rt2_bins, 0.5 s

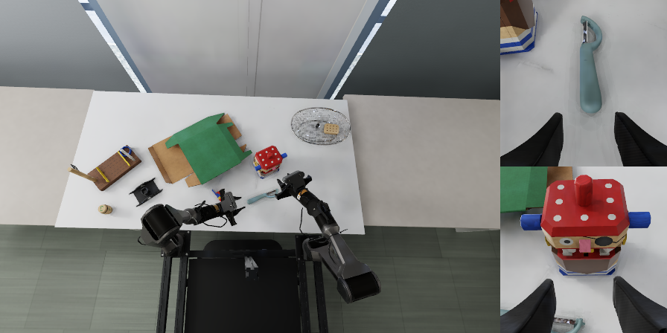R 268 -164 173, 64 41 -65, 52 -85 -2, 46. L 177 21 54, 35 -74 -58, -92 -38 -6, 42. Camera 0 0 1108, 32 -2 -95, 3 -100 3

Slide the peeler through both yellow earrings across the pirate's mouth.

0 128 128 128 128 128 128 141 128 123 120 123 134 128 146
